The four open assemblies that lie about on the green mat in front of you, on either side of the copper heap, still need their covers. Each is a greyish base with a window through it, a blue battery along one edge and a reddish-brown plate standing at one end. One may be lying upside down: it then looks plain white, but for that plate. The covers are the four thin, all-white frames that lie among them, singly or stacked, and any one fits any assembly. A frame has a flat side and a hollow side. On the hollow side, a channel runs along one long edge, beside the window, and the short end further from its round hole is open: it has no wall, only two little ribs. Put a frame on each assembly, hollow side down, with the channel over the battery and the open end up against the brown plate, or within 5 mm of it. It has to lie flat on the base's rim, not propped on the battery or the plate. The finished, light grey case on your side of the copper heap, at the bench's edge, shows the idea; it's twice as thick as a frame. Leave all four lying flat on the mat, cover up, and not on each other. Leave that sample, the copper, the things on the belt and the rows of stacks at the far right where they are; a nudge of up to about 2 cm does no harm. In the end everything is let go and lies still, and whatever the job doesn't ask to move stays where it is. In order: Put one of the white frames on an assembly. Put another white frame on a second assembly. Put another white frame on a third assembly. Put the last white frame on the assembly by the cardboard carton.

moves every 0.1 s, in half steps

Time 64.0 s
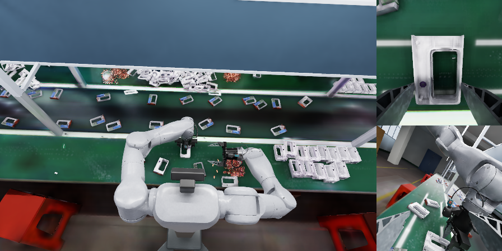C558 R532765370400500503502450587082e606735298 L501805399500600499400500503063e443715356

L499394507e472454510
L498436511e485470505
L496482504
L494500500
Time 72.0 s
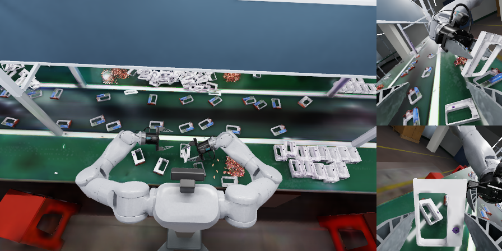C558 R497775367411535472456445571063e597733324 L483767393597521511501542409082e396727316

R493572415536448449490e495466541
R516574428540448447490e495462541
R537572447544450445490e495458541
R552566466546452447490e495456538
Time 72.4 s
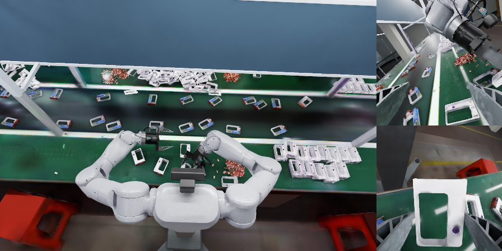C558 R501790355441571462420453538063e596727331 L483767393597521511501542409082e396727316

R562554486546454450490e493456537
R567542504546456455490e494454533
R565528518545460460490e496456529
R561516525542466465490e497458524
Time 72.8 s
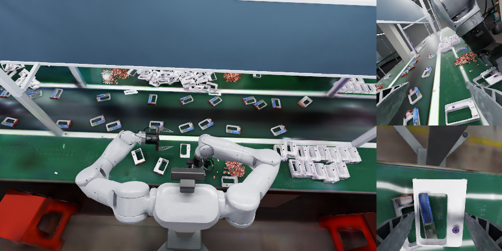C558 R516800356483597481402482495063e595717338 L483767393597521511501542409082e396727316

R550504529537470471490e498462520
R541498526531476477490e498468514
R527496521522482485490e499476510
R517496510512490492490e500484506
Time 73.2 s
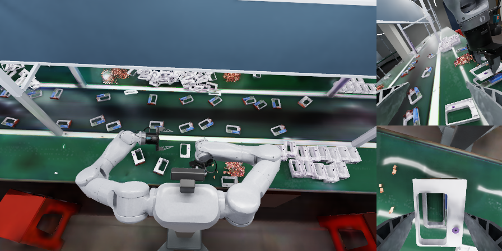C558 R523801361499600499402498478063e594712340 L483767393597521511501542409082e396727316

R507498507506496497490e500492503
hold
hold
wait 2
R500514503e493504505
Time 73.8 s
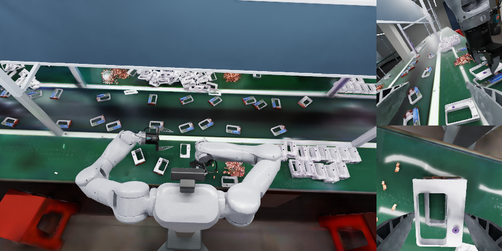C558 R524801361499600500403499477063e594711341 L483767393597521511501542409082e396727316

R493538507e483512509
R492544506e479516511
R496526499e486510506
R499508499
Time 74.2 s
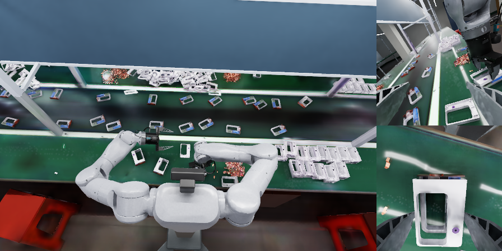C558 R523807362500600500403500477063e592713342 L483767393597521511501542409082e396727316

hold
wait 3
R500504500
R500506500
R500508500
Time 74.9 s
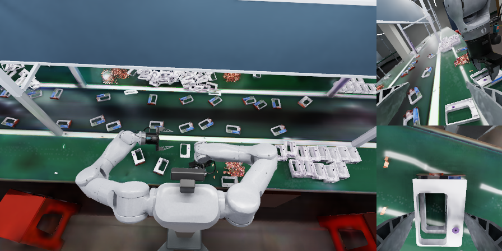C558 R523807363499600500403500477063e591713342 L483767393597521511501542409082e396727316

R499506499
hold
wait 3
R500502500
R500504500
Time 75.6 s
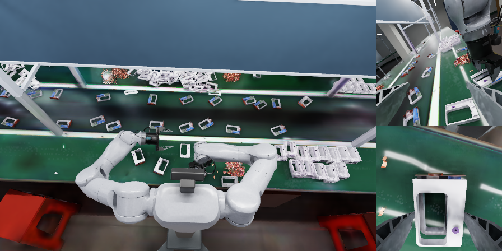C558 R523808362500600500403500477063e591713342 L483767393597521511501542409082e396727316

R500506500
R500506500
R501506499
R501506499
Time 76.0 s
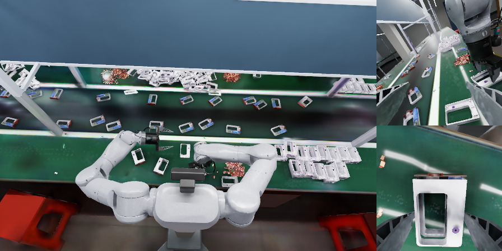C558 R523809362499600500403500477063e591714342 L483767393597521511501542409082e396727316

R500504500
hold
hold
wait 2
R501502499500498500521
